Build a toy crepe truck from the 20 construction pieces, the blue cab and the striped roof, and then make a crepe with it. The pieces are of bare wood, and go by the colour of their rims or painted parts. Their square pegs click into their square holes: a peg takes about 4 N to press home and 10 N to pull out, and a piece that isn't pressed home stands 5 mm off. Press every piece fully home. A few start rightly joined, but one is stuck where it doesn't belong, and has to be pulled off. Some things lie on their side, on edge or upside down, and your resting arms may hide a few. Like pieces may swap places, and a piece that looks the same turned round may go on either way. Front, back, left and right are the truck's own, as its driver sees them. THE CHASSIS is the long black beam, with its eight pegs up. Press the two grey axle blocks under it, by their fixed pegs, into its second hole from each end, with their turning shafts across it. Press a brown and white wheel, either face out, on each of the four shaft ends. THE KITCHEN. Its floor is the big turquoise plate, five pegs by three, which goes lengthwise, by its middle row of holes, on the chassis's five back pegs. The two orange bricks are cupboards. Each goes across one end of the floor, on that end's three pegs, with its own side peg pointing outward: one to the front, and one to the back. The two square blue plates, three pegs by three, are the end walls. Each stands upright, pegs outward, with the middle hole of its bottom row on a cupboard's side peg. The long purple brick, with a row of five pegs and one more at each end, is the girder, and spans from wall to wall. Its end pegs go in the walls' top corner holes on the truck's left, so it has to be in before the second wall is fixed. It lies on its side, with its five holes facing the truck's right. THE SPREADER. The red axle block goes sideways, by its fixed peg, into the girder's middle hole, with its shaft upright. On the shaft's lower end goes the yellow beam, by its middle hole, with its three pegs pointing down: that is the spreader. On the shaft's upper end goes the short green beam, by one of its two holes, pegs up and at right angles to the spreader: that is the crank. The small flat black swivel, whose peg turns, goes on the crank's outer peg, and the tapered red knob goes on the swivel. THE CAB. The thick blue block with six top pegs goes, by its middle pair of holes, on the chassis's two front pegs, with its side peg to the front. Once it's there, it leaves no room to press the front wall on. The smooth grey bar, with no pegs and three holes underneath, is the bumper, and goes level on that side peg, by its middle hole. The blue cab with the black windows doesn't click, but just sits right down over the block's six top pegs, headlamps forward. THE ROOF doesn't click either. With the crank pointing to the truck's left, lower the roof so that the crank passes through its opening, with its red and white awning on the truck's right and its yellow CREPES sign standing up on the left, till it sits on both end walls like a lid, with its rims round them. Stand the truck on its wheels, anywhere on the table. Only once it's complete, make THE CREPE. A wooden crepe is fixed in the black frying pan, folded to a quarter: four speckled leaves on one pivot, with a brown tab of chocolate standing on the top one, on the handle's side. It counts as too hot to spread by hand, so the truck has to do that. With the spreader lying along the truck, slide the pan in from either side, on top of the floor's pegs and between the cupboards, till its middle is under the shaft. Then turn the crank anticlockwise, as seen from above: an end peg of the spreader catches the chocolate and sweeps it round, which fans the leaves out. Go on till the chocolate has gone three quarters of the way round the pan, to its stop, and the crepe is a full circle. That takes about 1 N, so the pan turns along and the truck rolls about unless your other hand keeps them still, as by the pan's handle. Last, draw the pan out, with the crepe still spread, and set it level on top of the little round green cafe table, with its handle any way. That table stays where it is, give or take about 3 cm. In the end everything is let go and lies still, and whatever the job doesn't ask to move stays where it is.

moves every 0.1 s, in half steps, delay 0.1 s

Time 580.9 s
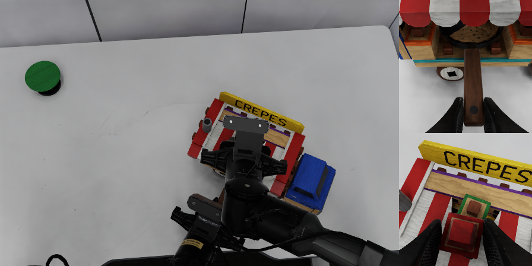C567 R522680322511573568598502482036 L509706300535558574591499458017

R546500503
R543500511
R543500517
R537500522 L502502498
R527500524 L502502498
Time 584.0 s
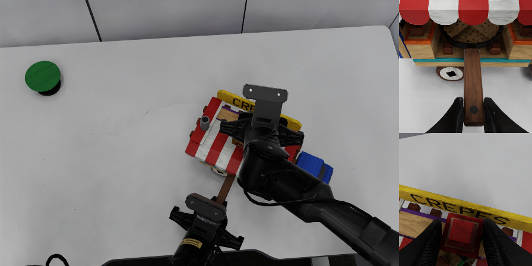C567 R529680336514573567598501479036 L508706300534557574591499459017

R504500496
R504498496
R504498498
R504500498
hold
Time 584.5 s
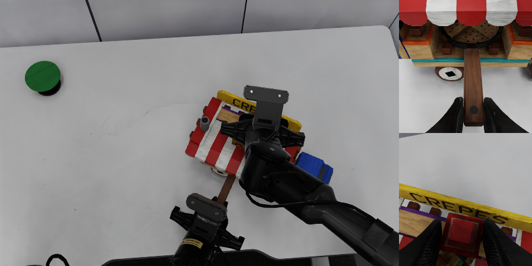C567 R529680335513573567598501480036 L509706300534558574591499459017

hold
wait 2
R502500500500500500522
R502500500500500500522
R502500500500500500518
hold
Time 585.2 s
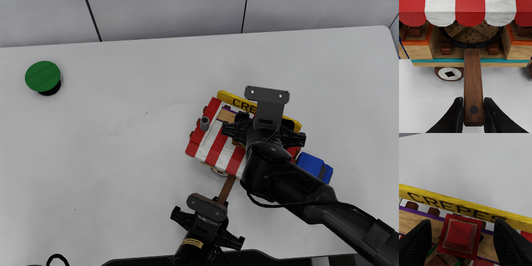C567 R530680335513573567598501480056 L509706300534558574591499458017

hold
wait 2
R497488490
R495478480
R494464464 L494500494504502498490
R493454451 L491500489508504496490
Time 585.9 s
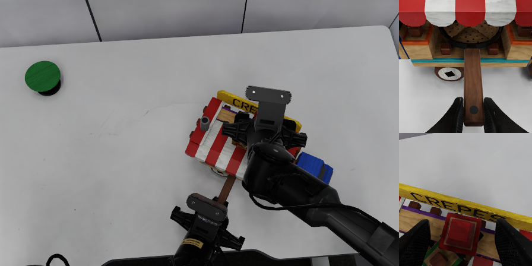C567 R529677333512573567598502481056 L509706300535557574591499458017

R496464464 L487502483506502496490
R499478480 L487500477
R500492492 L486498473
R500496496 L484498471
R498496496 L478498461
